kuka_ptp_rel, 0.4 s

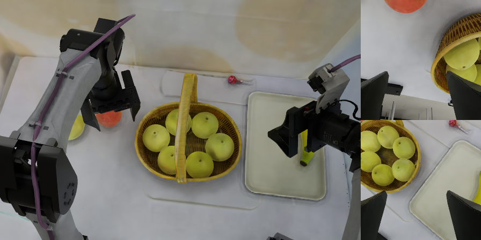R joints -25 66 69 -61 -47 -36, 263 -232 245, 64 51 -57, 50 -84 -19, 84. L joints -12 110 100 -80 -1 -30, 321 148 139, 0 2 -100, 32 -95 -2, 81. Camera 3 4 864, 40 -2 -92, -1 -100 2

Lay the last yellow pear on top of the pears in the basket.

R: GRIP(85.0)
L: PTP_REL {A1 3.80, A2 1.83, A3 2.33, A4 -1.51, A5 -0.68, A6 20.25}
L: GRIP(87.0)
